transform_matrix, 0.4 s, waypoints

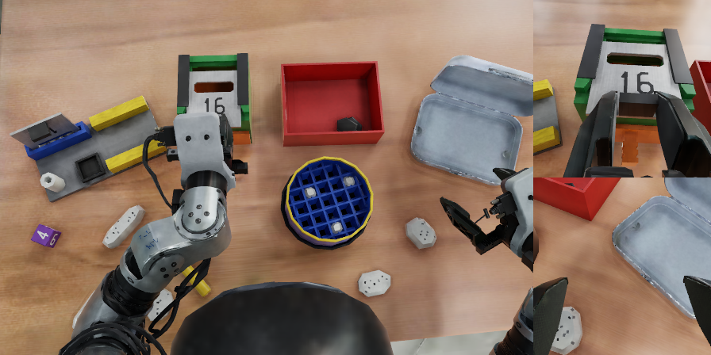R 239 -270 92, 72 34 -60, 42 -91 -2, 82. L 342 80 116, 91 -3 -41, -1 -100 4, 26. Camera 113 16 689, 25 -1 -97, -4 -100 0
right matrix: 0.549 0.417 0.724 0.239 0.237 -0.909 0.344 -0.270 0.801 -0.017 -0.598 0.092; gripper: 0.082
left matrix: 0.412 -0.008 0.911 0.342 0.037 -0.999 -0.025 0.080 0.911 0.044 -0.411 0.116; gripper: 0.026

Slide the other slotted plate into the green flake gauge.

right matrix: 0.549 0.417 0.724 0.239 0.237 -0.909 0.344 -0.270 0.802 -0.017 -0.598 0.092
left matrix: 0.405 -0.014 0.914 0.351 0.032 -0.999 -0.030 0.081 0.914 0.041 -0.404 0.115; gripper: 0.000
